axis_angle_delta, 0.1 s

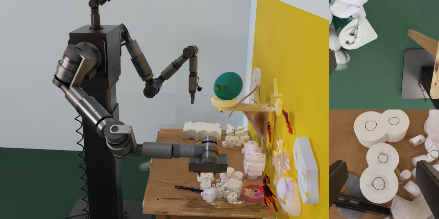R 546 -368 73, -1 62 -79, 100 2 1, 53. L 456 410 141, 1 -4 -100, -2 -100 4, 80. Camera 522 -1838 896, -10 93 -34, 99 10 0

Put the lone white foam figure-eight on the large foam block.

right position: 0.2 0.7 -1.2; rotation: 0.21 0.24 -0.95 0.7; gripper: 5.2
left position: 0.0 0.0 0.0
